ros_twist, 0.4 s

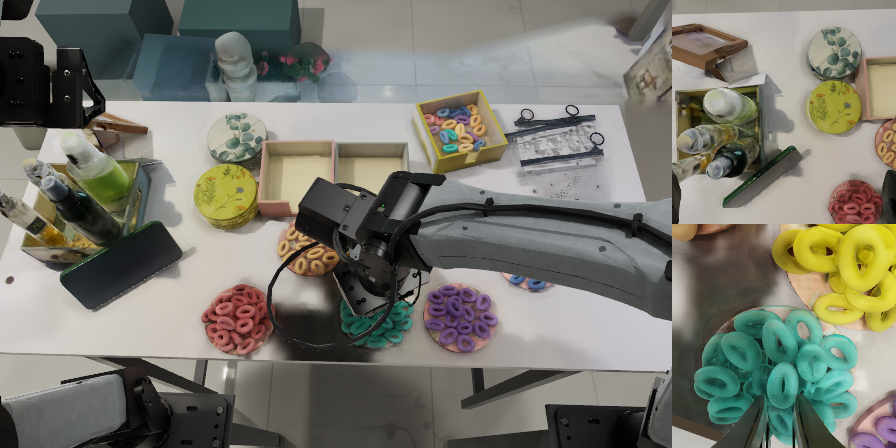R 170 20 55, 1 4 -100, 47 -88 -3, 15. L 273 352 325, 49 -1 -87, -1 -100 0, 98. Camera -23 52 679, 43 4 -90, 3 -100 -2

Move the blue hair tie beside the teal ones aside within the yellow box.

right_twist: {linear: {x: 0.002, y: 0.001, z: 0.000}, angular: {x: 0.00, y: 0.00, z: 0.00}}
right_gripper: {position: 0.014}
left_twist: {linear: {x: 0.000, y: 0.000, z: 0.000}, angular: {x: 0.00, y: 0.00, z: 0.00}}
left_gripper: {position: 0.098}
